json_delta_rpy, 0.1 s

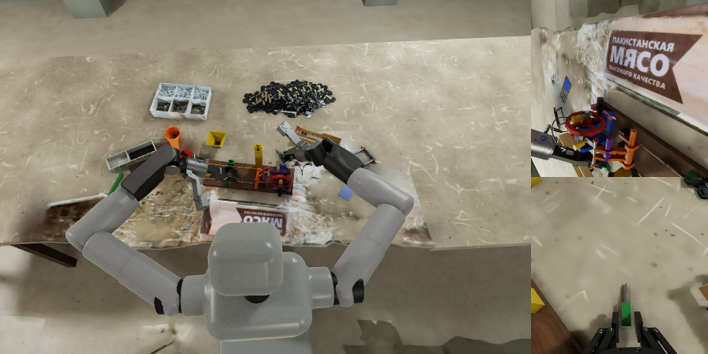R 597 -125 21, 49 39 -78, 61 -79 -2, 17. L 436 72 128, 9 -75 -65, -3 65 -76, 19. Camera -122 -22 1145, 48 -1 -88, -5 -100 -1

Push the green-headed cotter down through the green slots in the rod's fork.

{"right": {"position": {"x": 0.3, "y": 0.5, "z": -0.4}}, "left": {"grip": 0.26}}
